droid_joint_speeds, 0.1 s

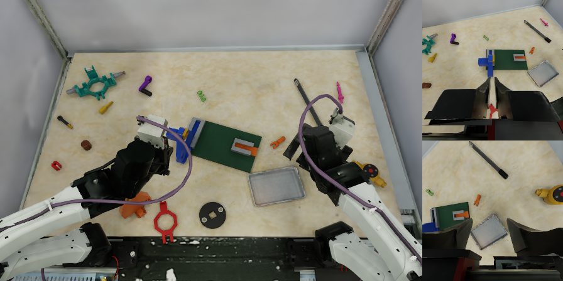R joints 21 47 33 -31 25 42, 247 -266 125, 73 -16 -66, -42 -87 -25, 86. L joints -54 52 36 -12 -30 -17, 237 109 190, 85 -34 -39, -34 -94 5, 9. Camera -167 -35 953, 49 4 -87, 1 -100 -4

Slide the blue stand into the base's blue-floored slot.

[0.00, 0.00, 0.00, 0.00, 0.00, 0.00, 0.00, 0.11, 0.47, -0.64, 1.09, 0.19, 0.10, 1.00]
